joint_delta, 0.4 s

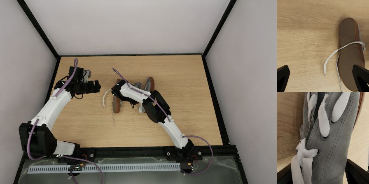R joints 48 138 114 -91 39 56, 333 -96 61, 25 -67 -70, -8 -74 67, 63. L joints -10 83 68 -43 7 -15, 356 219 171, 49 -22 -84, -3 -97 23, 92. Camera -141 -50 978, 50 0 -87, -2 -100 -1

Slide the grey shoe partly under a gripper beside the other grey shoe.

R504474486544466490529
